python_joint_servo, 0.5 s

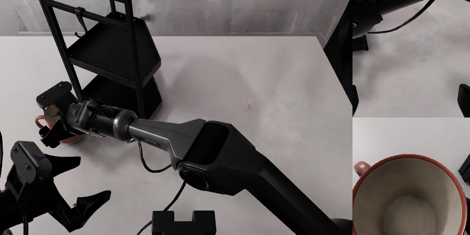R joints 63 147 -124 -23 23 33, 345 275 54, 51 57 -64, 75 -66 1, 98. L joints 15 23 -2 -67 61 78, 132 149 153, 59 -66 -47, -70 -70 11, 99. Camera -102 -19 638, 62 0 -79, 1 -100 0
right.servo_j([1.106, 2.571, -2.169, -0.408, 0.395, 0.571])
right.gripper.move(0.098)
left.servo_j([0.253, 0.396, -0.038, -1.164, 1.057, 1.359])
left.gripper.move(0.099)

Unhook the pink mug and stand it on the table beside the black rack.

right.servo_j([1.106, 2.544, -2.151, -0.407, 0.380, 0.571])
right.gripper.move(0.100)
left.gripper.move(0.100)
